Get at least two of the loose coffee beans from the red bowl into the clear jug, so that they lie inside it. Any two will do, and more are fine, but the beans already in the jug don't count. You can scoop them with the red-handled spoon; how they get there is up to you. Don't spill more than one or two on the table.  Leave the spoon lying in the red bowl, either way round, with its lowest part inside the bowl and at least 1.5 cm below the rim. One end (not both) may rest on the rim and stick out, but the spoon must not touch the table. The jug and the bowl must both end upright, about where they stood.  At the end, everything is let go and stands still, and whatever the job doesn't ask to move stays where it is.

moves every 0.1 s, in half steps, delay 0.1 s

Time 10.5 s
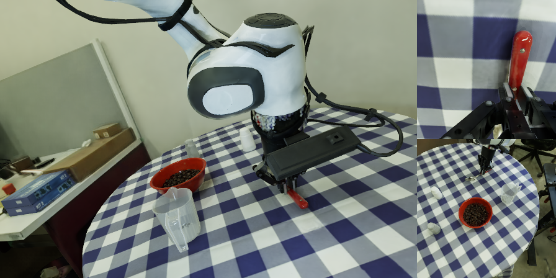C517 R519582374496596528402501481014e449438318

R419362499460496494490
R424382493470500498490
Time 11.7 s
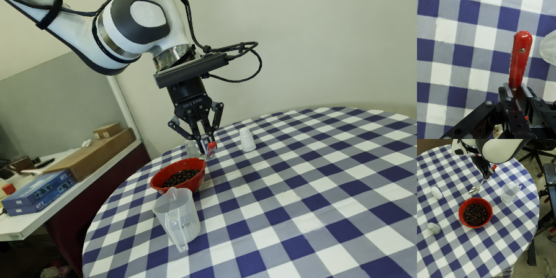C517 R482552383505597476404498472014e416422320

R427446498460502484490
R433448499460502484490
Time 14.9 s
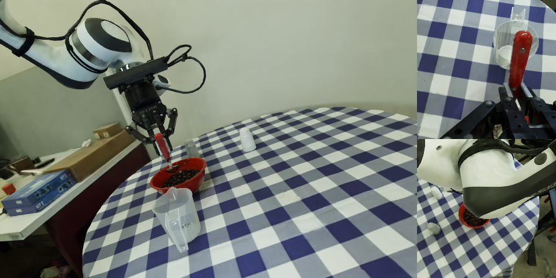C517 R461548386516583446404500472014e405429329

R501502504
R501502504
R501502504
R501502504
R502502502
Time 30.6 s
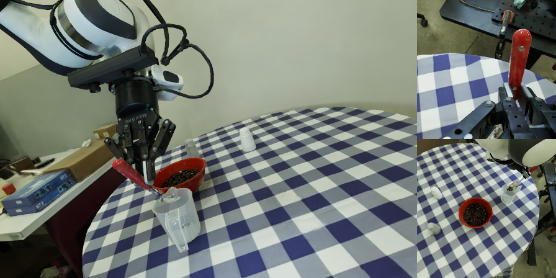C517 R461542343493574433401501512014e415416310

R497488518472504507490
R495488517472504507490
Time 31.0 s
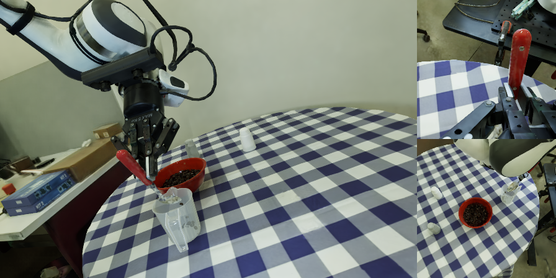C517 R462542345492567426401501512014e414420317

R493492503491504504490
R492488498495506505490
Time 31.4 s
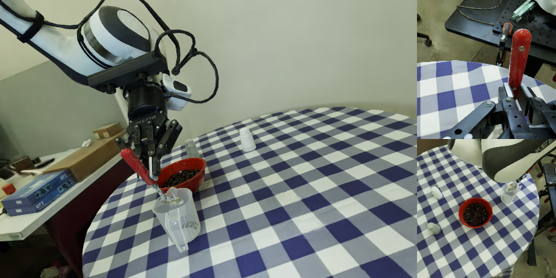C517 R462542346492564424401502512014e414423321

R493488497
R496494497
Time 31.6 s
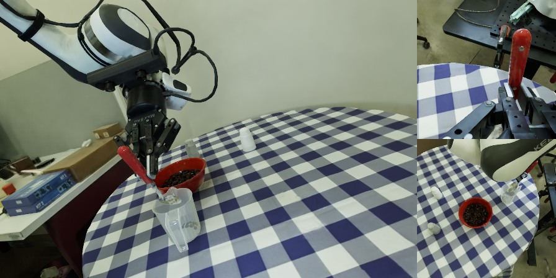C517 R461541346490563423401501513014e414423321

hold
hold
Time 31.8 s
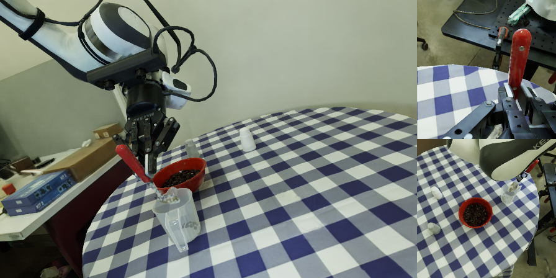C517 R461541346490563423401500514014e414423321

hold
hold
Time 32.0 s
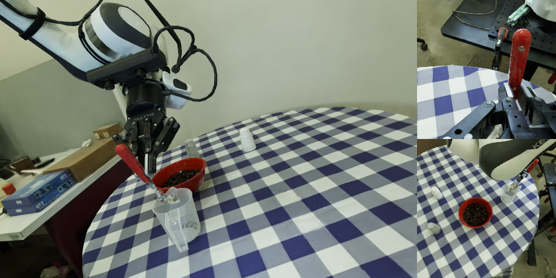C517 R461541346489563423401500514014e415423320

hold
R497484493508500500490
R497468485519502498490
R494458491527502495490
R491452494536504495490
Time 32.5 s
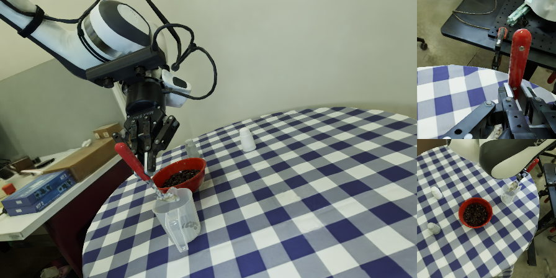C517 R461539346489564424401500514014e415422319

R486472522540504493490
R480496549540504492490
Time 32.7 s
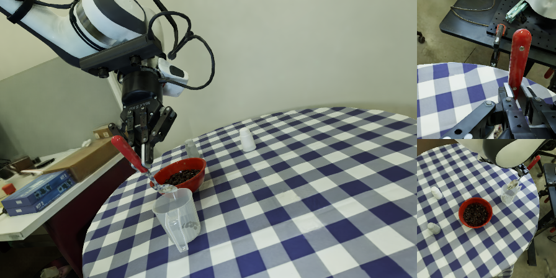C517 R461536347488569429401499515014e415418314

R478512551532504492490
R476528563528504491490
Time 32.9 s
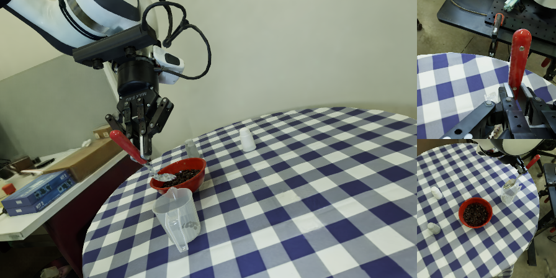C517 R461534352488577438401498517014e415415309

R476536573528504491490
R479538575526504491490
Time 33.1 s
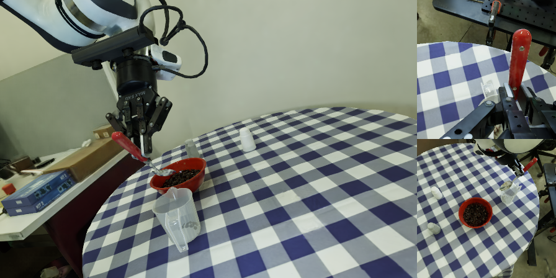C517 R460535355488580441402498517014e414415309

R482542582528504491490
R483544586529504489490
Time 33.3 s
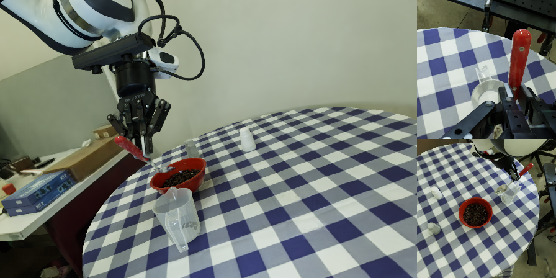C517 R458537361489584446402498518014e414415309

R488544585527504489490
R487550587529506489490
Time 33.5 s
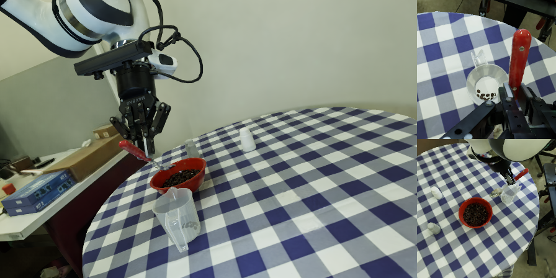C517 R457540367489587452402498519014e414416310

R487556589531506490490
R489560590532506490490
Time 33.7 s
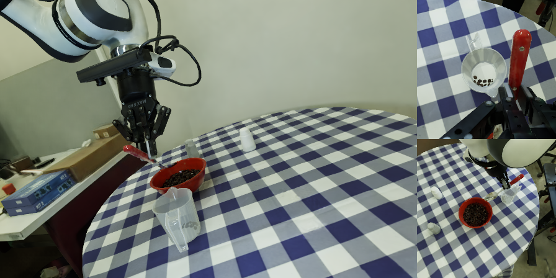C517 R456543373490590458402499520014e413416312

R488564585533506488490
R488568583533506488490
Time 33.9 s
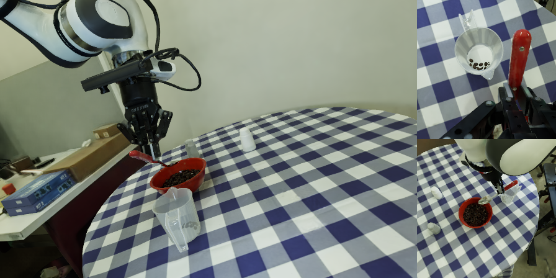C517 R455547379491594466402499521014e413418314

R487562569529506489490
R487560557526504491490
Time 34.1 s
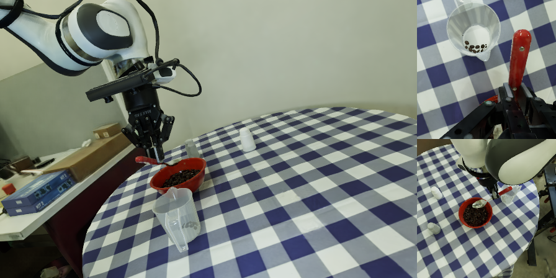C517 R454552386493596473402499522014e413419316

R491558549524504492490
R494542533518504493490
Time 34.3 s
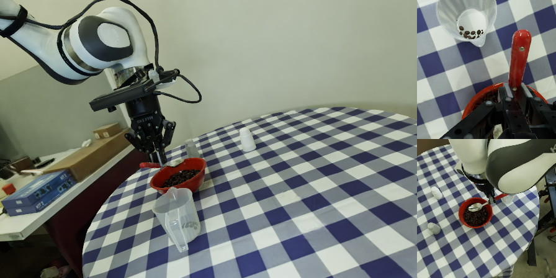C517 R454557391495598480403499523014e412421319

R496542522515502495490
R497540516515502495490
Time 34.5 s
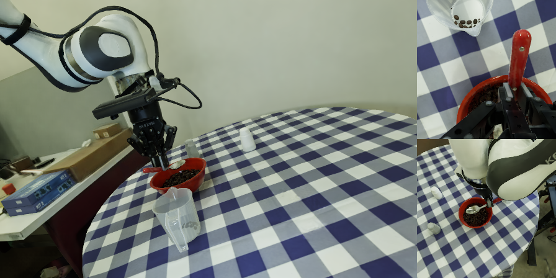C517 R453559393495598482403500523014e412422320

R498540512515502495490
R499530506511500496490
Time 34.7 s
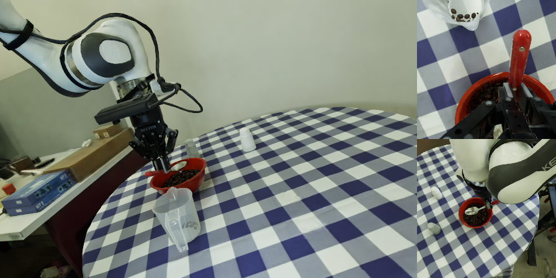C517 R453562394496599485403500525014e412423321

R500528502509500496490
R500524502509498498490
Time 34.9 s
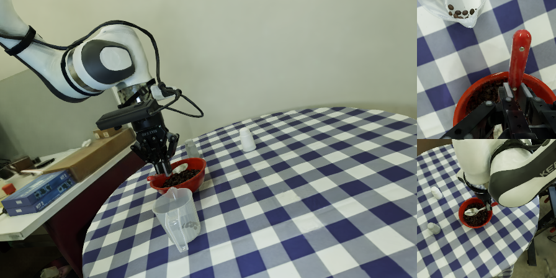C517 R453564394496599486403500525014e412424322

R500522502509498498490
R498522502509498498490
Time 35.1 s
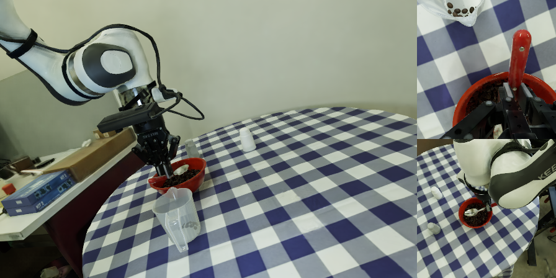C517 R453566395497599486403500525014e412424323

R500522502509498498490
R498522500507496497490
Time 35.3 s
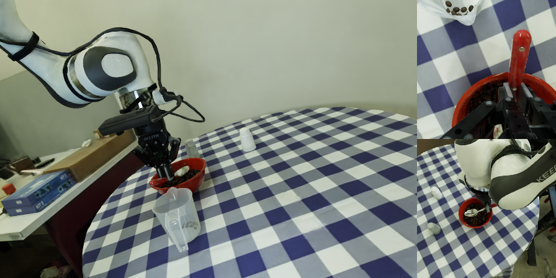C517 R453567395497599487403500526014e412425324

R498520500506496499490
R498514500506496499490
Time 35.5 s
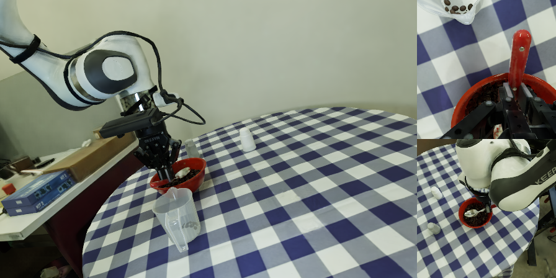C517 R453569395497599487403500526014e412426324

R500510500506496499490
R502504500507496497490
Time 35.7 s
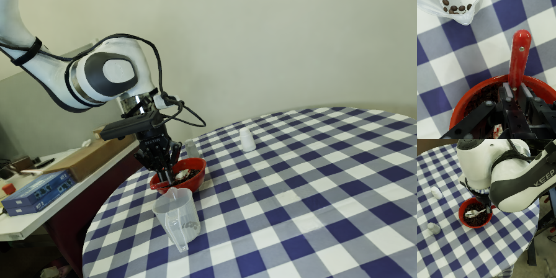C517 R453569395497599487403500525014e412426325

R500502502507496497490
R500502502507496497490
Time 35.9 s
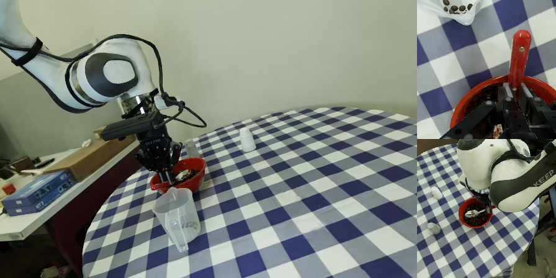C517 R453570395497599487403500525014e413426325

R500502500506496499490
hold
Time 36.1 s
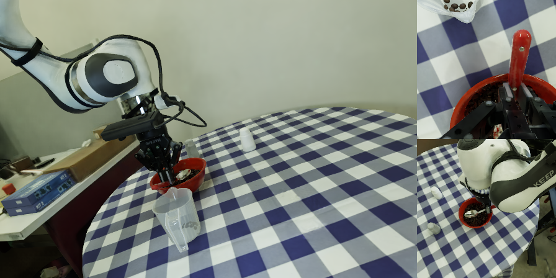C517 R453570395498599488403501525014e413426325

R497500495
R498498498502500500522
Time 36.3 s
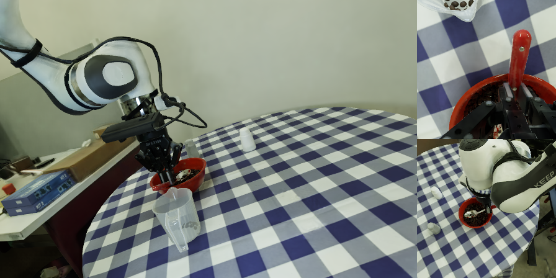C517 R453570395498599489403500524014e413426325

R496494499502500500522
R496494499500500500522
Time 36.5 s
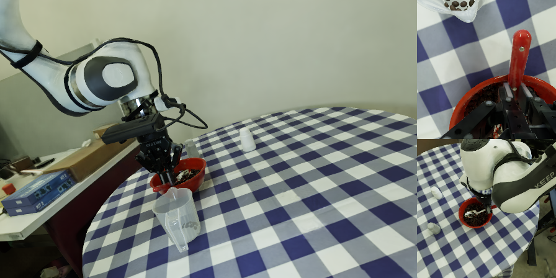C517 R453571395498599490403501524018e413426325

R496494497500500500514
R498472498500500500506
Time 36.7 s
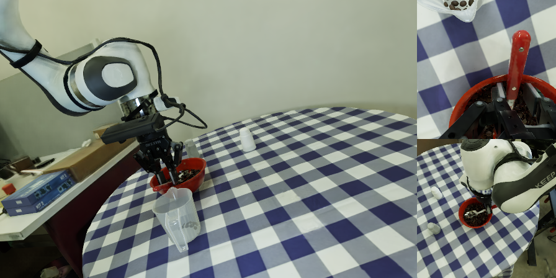C517 R453570395498599490403500524036e413426324

R498452498
R500418498
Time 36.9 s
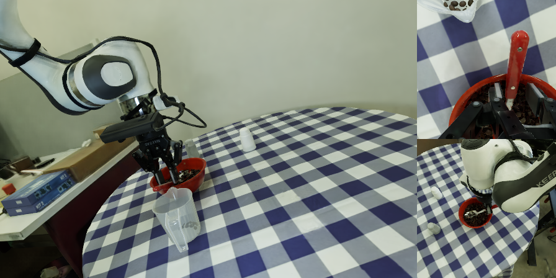C517 R453568396498600491403500524036e413425323

R499390494
R502380488
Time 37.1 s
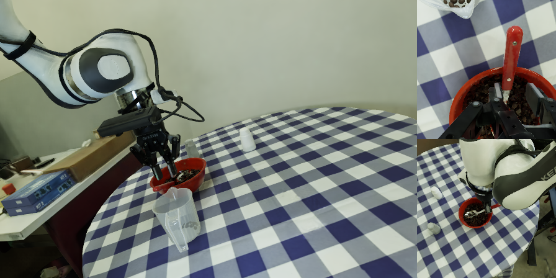C517 R453564397497600493403499524036e413423321

R501380484493502497500
R501416482493502497500
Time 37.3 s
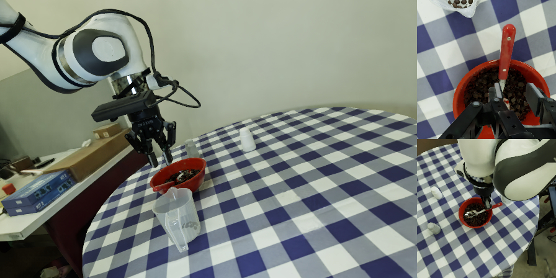C517 R453555397496600493403498523036e412419316

R502454480491502496500
R504486480491502494500
